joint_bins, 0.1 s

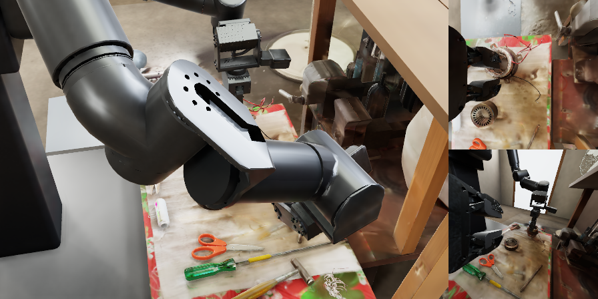R joints -37 -57 63 -78 -70 49 60, 294 -190 246, -19 88 -43, 30 -37 -88, 34. L joints -19 15 -28 -72 82 65 60, 333 128 79, 0 0 -100, 0 -100 0, 28. Camera 102 -855 923, 15 72 -68, 98 -20 0

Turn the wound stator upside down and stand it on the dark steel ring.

128 128 128 128 128 128 128 103 127 128 127 130 126 127 125 84
